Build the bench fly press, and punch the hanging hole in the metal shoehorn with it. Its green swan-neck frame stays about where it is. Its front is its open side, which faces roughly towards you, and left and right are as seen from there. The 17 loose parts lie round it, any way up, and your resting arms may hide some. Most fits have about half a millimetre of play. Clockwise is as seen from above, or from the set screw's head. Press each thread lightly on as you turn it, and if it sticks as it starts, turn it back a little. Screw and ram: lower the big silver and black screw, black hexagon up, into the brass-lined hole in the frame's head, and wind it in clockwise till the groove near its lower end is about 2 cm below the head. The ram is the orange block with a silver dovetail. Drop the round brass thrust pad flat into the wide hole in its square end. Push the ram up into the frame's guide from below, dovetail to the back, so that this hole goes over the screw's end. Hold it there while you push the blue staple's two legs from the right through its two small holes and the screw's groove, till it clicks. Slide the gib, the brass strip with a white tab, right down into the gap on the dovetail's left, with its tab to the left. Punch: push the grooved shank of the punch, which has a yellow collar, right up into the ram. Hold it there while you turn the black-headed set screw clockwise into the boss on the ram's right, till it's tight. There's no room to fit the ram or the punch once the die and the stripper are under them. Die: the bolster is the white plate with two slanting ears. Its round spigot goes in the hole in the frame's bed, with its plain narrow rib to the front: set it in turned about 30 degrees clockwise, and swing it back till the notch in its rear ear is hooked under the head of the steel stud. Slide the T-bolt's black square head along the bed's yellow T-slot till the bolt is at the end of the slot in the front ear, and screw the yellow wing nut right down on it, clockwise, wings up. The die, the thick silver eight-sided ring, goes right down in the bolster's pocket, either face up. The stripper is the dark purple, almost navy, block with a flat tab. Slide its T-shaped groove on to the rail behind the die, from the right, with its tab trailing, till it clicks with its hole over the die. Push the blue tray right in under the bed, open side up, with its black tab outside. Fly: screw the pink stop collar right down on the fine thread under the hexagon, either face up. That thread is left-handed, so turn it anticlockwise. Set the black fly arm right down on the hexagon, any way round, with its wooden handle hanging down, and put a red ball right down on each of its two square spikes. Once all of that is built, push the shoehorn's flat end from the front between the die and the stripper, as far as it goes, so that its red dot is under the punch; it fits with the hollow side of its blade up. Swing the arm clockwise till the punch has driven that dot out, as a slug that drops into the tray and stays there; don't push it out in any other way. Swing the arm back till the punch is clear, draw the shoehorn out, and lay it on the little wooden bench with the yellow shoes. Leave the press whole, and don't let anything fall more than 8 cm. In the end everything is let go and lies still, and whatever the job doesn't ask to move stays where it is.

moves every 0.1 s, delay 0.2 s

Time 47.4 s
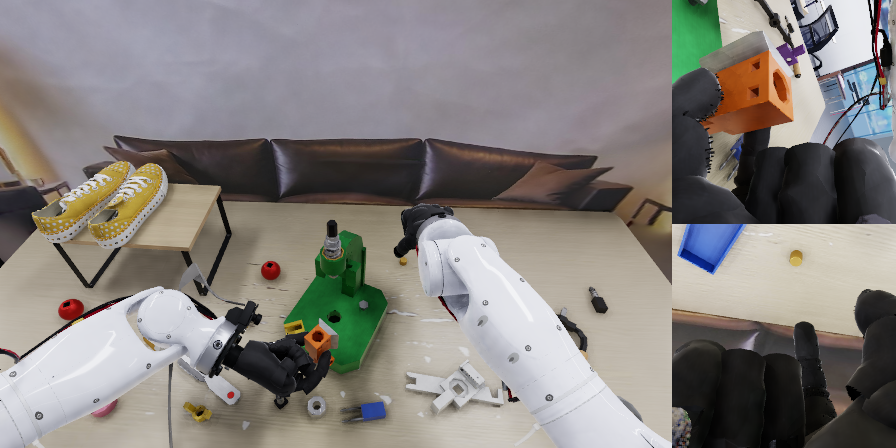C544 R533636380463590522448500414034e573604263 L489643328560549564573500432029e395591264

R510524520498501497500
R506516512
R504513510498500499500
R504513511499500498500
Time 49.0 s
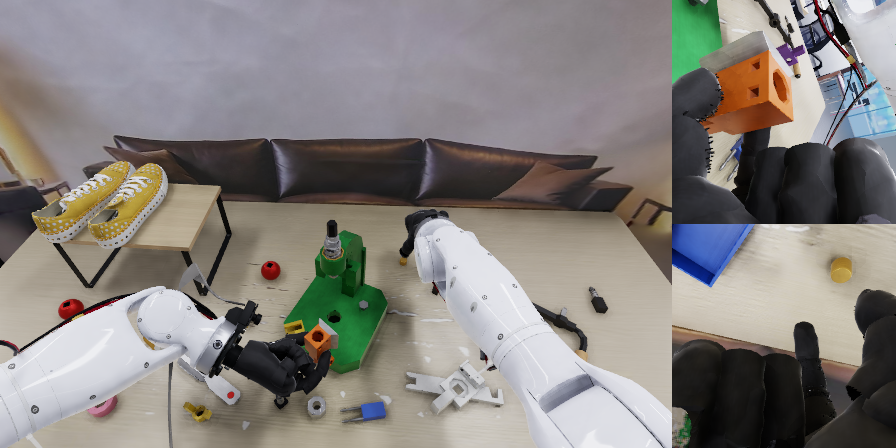C544 R541654396470594518447499415034e562597278 L488643328560549564573500432029e393589266

R497512501
R495520503
R494523501
R497512501
R498510501
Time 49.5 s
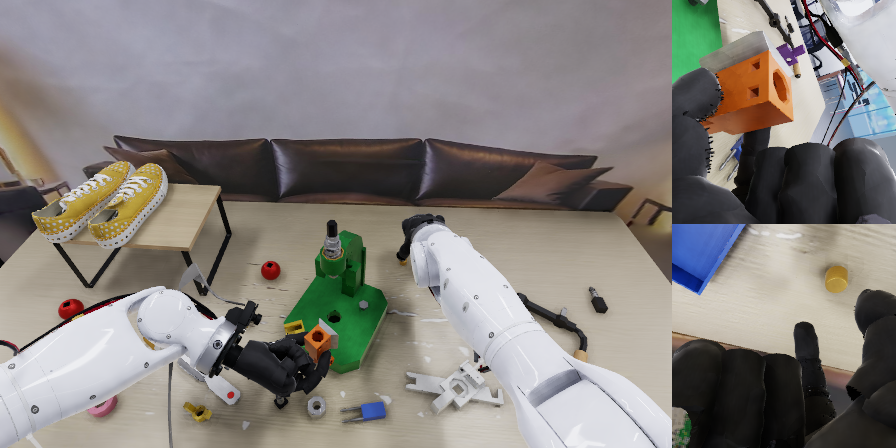C544 R539659396470594518448500415034e559597279 L488643328560549564573500432029e393589266

R498510502
R497511500
R498508500
R498508501500499500496
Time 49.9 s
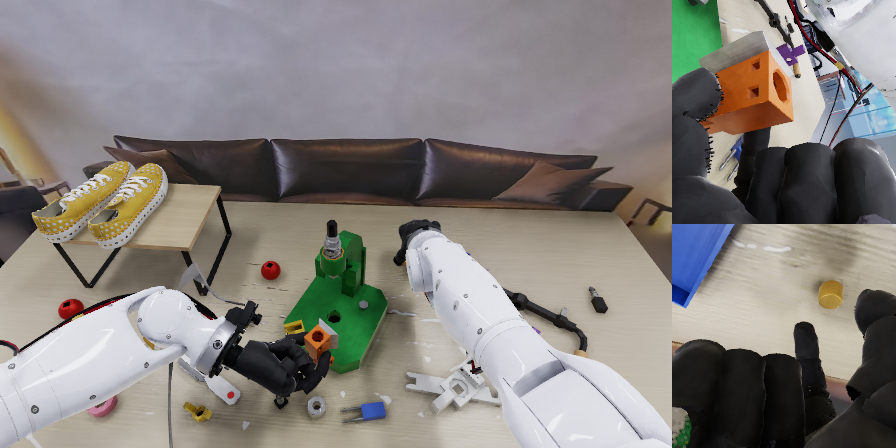C544 R538663397471594518448500415034e556595281 L488643328560549564573500432029e393589266

R499508501
R499508500
R498507500
R498505500
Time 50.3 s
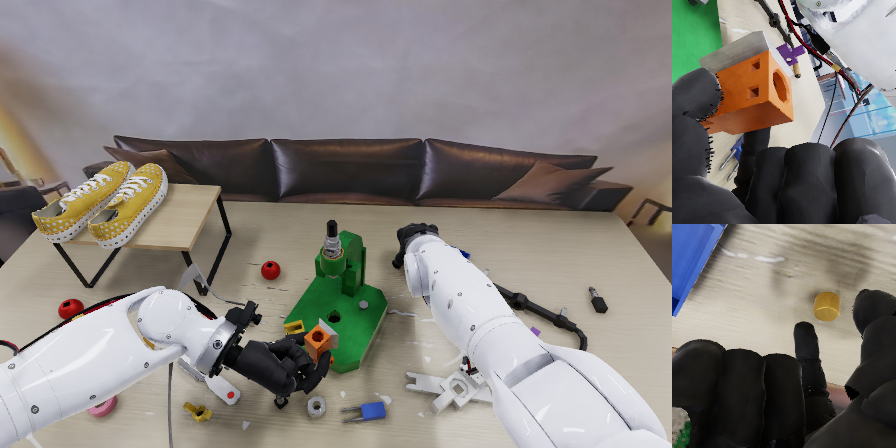C544 R538666397471594517448500414033e553594283 L488643328560549564573500432029e393589266

hold
R500500500500501500469
R500500500500501500469
R499500500500500500488
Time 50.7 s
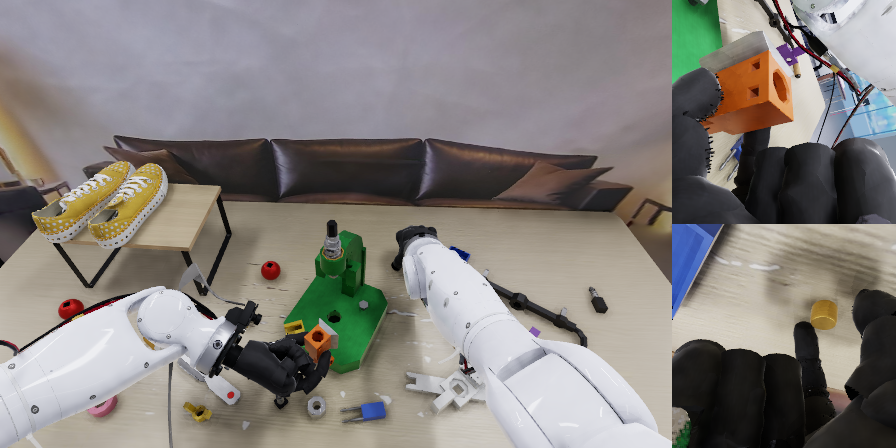C544 R537668397471594517448500414033e552593284 L488643328560549564573500432029e393589266

R499500500500500501488
R500500500500500501488
hold
hold
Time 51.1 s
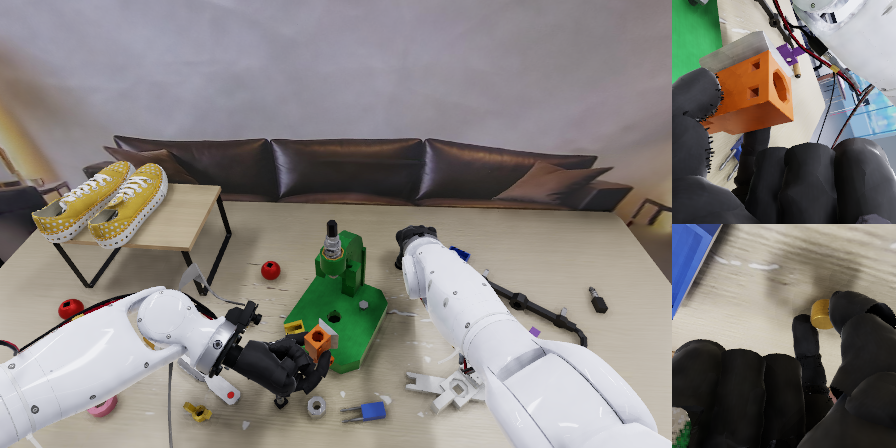C544 R537668397471594517448500414016e552593283 L488643328560549564573500432029e393589266

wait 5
R499487499
R499473499
R494466486501497499490
R489468472501494499490
R487478464501492500490
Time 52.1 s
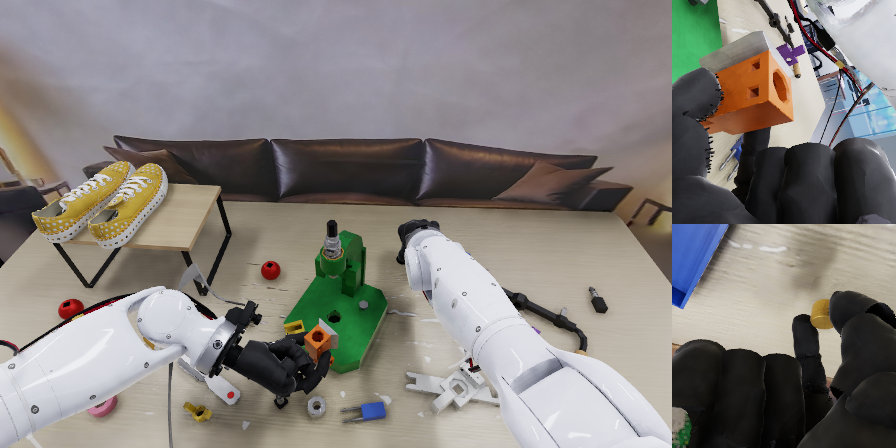C544 R537661396470594517448499415016e557596280 L488643328560549564573500432029e393589266

R487484465501492500490
R488488465500493499490
R488488466500493500490
R488488466500493500490
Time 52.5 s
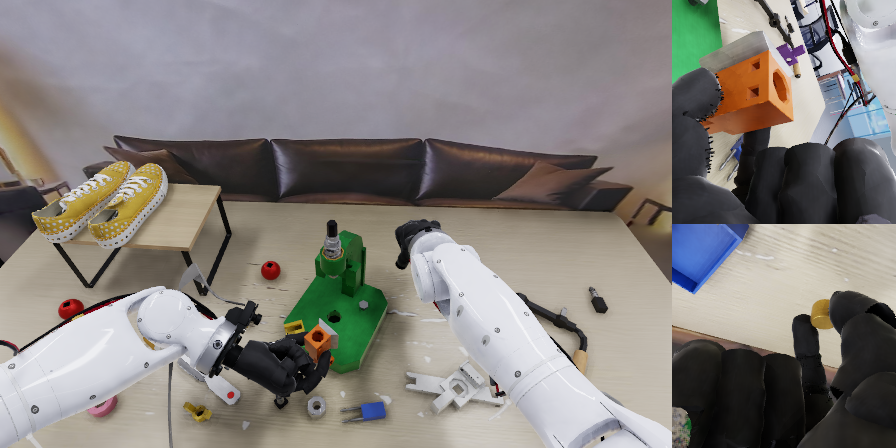C544 R533652383469594515456500410016e569603268 L488643328560549564573500432029e393589266

R489489465500494500490
R492494479500496500490
R492494479499496500490
R490490472499494499490
